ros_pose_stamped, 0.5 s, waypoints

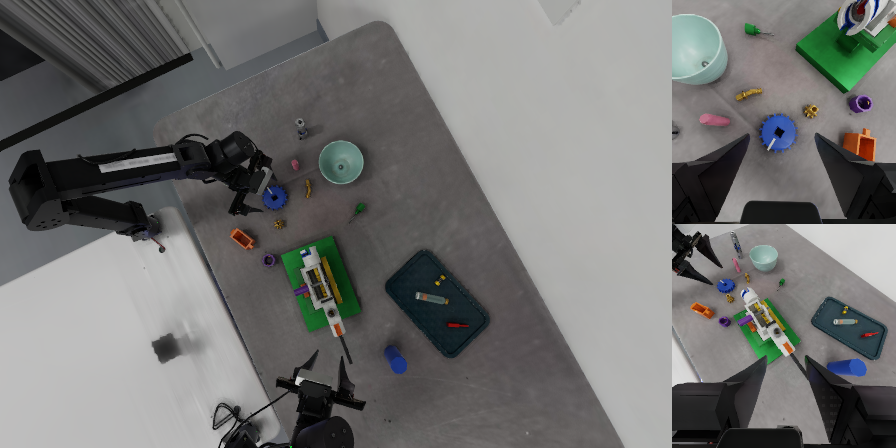R 303 -191 208, 45 45 -77, 74 -67 4, 49. L 331 224 68, 31 -41 -86, -77 -64 2, 86. Camera 413 -17 936, 5 10 -99, 88 -47 0
right_pose: {position: {x: 0.3029, y: -0.1905, z: 0.2084}, orientation: {x: -0.858, y: -0.386, z: -0.318, w: 0.120}}
right_gripper: {position: 0.0491}
left_pose: {position: {x: 0.3306, y: 0.2238, z: 0.0681}, orientation: {x: 0.873, y: -0.407, z: 0.237, w: 0.124}}
left_gripper: {position: 0.0857}

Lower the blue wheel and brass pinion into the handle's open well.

right_pose: {position: {x: 0.2991, y: -0.1781, z: 0.2234}, orientation: {x: -0.859, y: -0.335, z: -0.355, w: 0.153}}
right_gripper: {position: 0.0501}
left_pose: {position: {x: 0.3329, y: 0.2285, z: 0.0521}, orientation: {x: 0.881, y: -0.399, z: 0.231, w: 0.108}}
left_gripper: {position: 0.0864}
